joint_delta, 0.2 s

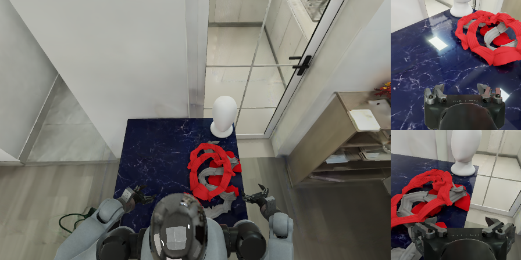R joints -121 73 72 135 20 -32 -37, 297 -353 159, 78 19 -59, 25 -97 2, 102. L joints 129 -31 -61 -144 -47 41 6, 301 188 163, 53 -43 -73, -65 -76 -3, 73. Camera -85 -33 1344, 55 -3 -84, -5 -100 0

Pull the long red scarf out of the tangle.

L480640538496397489403499
